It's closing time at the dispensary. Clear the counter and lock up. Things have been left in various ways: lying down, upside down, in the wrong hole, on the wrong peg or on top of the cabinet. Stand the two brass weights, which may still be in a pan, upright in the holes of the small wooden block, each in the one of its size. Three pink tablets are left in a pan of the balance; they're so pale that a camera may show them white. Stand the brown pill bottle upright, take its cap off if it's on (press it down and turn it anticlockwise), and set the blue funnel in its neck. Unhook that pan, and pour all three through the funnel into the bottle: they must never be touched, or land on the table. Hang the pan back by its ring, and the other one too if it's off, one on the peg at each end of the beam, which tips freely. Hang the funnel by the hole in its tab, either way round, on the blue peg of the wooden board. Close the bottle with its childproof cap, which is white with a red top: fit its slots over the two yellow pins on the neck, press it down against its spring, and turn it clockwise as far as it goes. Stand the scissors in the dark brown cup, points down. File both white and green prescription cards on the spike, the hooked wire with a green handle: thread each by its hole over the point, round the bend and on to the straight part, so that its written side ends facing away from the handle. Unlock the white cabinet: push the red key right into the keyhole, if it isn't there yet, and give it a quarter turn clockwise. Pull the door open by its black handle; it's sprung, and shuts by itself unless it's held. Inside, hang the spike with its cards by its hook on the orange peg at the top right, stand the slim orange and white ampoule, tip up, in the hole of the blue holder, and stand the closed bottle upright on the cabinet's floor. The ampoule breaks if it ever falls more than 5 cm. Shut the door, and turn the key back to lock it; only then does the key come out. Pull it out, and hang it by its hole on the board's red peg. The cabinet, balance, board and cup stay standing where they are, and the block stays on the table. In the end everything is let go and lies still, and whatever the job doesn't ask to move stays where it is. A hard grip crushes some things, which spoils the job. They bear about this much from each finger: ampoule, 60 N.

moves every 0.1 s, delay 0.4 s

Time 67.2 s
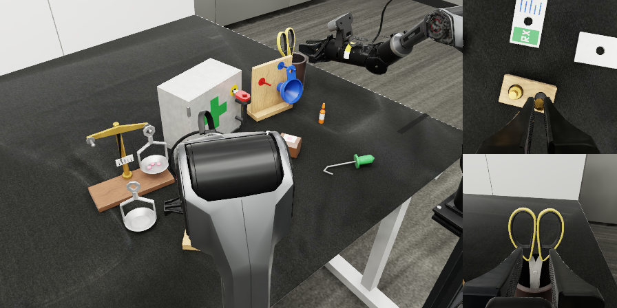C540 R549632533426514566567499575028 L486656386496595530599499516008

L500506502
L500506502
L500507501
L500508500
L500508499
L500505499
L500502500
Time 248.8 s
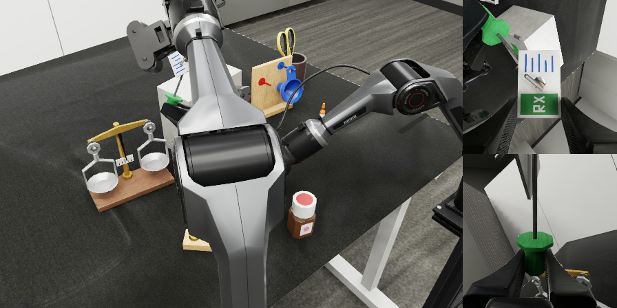C540 R466609417412473539526542587020 L481586423495569572464431563043

R501502505506502497490 L501501501
R503503510512504495490 L502502502
R505504514516506493490 L502503502
R506507516518507491490 L502504503
R508505517519507491490 L502500504501500500500
R509503517519507491490 L502497506502500500500
R509501516519507492490 L502497506
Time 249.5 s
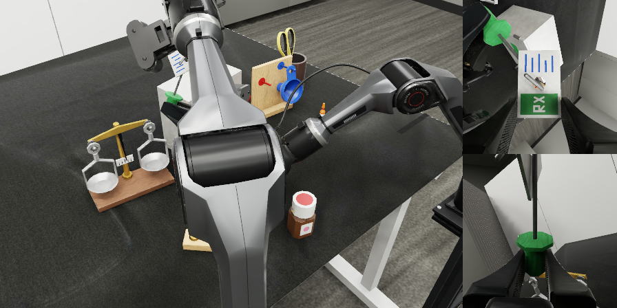C540 R466609418412473538528536589020 L481585423495569572464431563043

R509500516519507492490 L502498506
R509501516519507492490 L503500506
R510501516519507492490 L503503506
R510501516519507492490 L503503506
R509501516519507492490 L502503506
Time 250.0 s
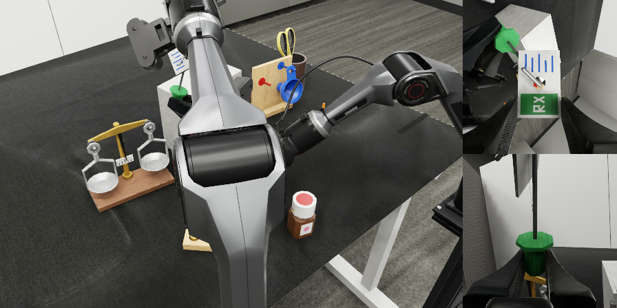C540 R468610425412474539538510592020 L481584424495568573464430562043

R509500515519507492490 L502503507
R509500514518506492490 L502503507
R509500513518506491490 L502504506
R508501512518506490490 L502504506
R508500512518506490490 L502504506
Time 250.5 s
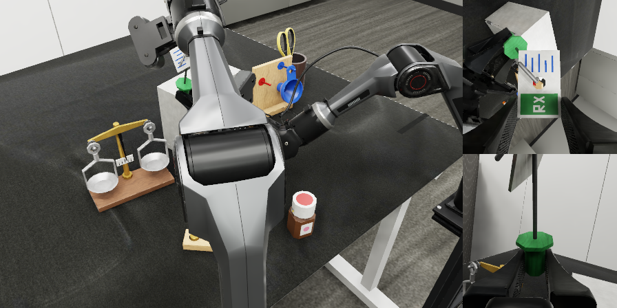C540 R471609432412473539544483588020 L482584424496567574465430562043

R508500512518506489490 L502504506
R508499510517505490490 L502506510
R507499509516505491490 L503509513
R505501505511503493490 L503508511
R504503503509502494490 L503509511
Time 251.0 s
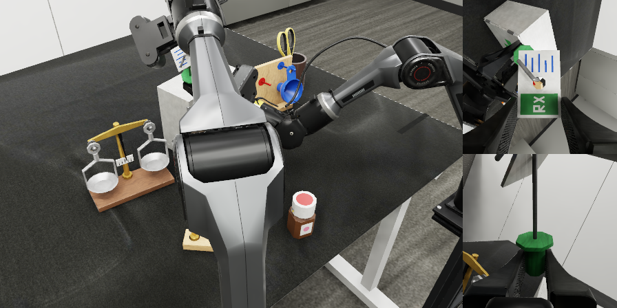C540 R475607438412473540548458577020 L482584425496567574464430562043

R503503502507502495490 L503508511
R504503503507502495490 L503508512
R504503503506502495490 L503508512
R503502503504502497490 L503508508
R503502502503501499490 L502509505499500500500
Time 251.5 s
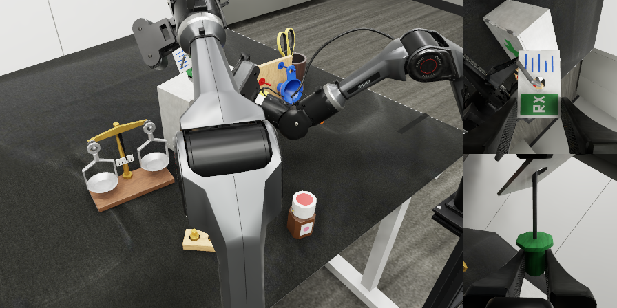C540 R477604441412473539547442566020 L482586428496568573464430562043

R503502501 L502509503
R502503501 L501509503
R502503501 L501508503
R502503501 L501507503
R502503502 L501507503
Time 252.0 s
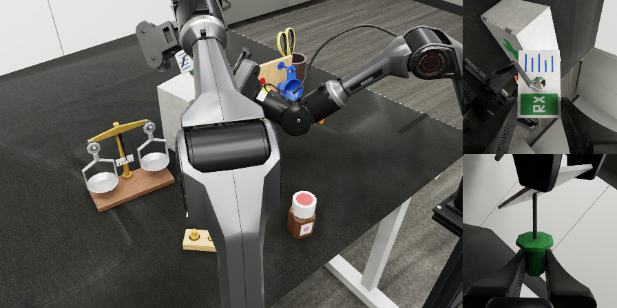C540 R478603442412473539547436561020 L483588430496568574464430562043

R502503502 L501507503
R502502502 L501506502
R502502501 L501504501
L500502501
hold
hold
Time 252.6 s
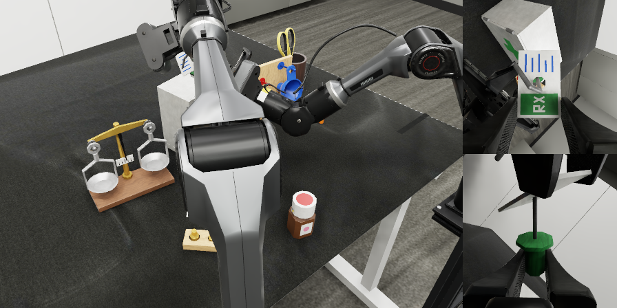C540 R478603442412473539547436561020 L483589431496568573464431563043

hold
hold
hold
L500498500500500500514
L500499500500500500513
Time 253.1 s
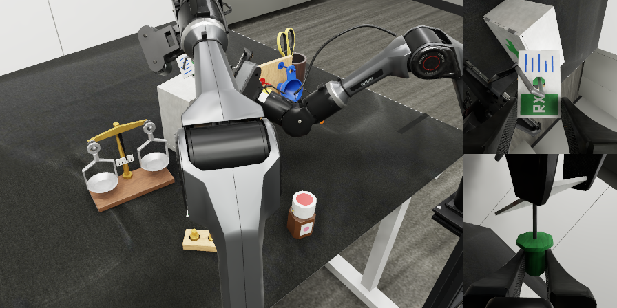C540 R478603442412473539547436561020 L483591431496569573464431563043

L500499500500500500508
hold
hold
hold
hold
hold
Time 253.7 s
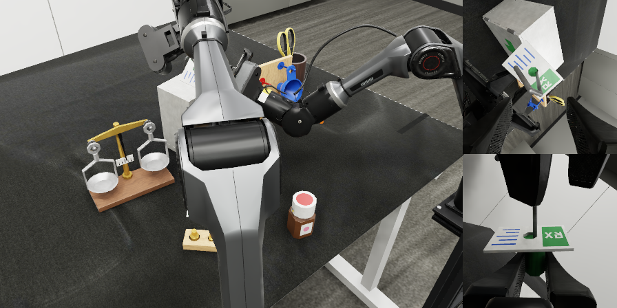C540 R478603442412473539547436561020 L483590431496569573464431563055

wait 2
L498491488499499500511
R500499500499500501490 L496482476499499501511
L496481476499499501506
R507500500496498500490 L497479473500503502500
R515501501493497500490 L499484471500506504500
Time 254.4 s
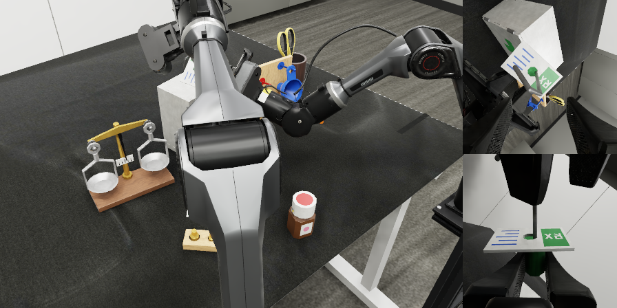C540 R478603442412473539547436561020 L483590431496569573464431563058

R527503503487494499490 L493494465499510509500
R536503504484492499490 L489503461498512514500
R527503504488494499490 L491505472498509511500
R527504503487494499490 L493510482498510510500
R532506504486494498490 L495515488497512510500
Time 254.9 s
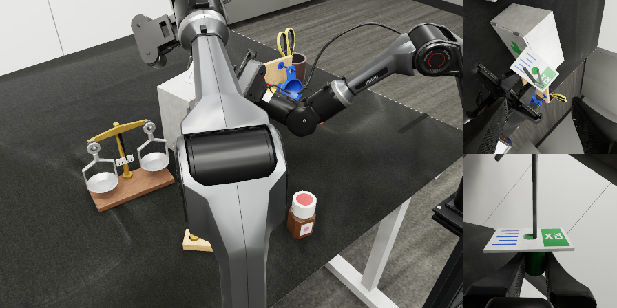C540 R482603442411474539546438564020 L483584421496570572469431565066

R529507502486494497490 L495515490497511509500
R528505498484493497490 L496520493495513510500
R527506493482492497490 L497524496494515511500
R526506485480490497490 L498528496494517512500
R523506481479490497490 L498531497493518512500
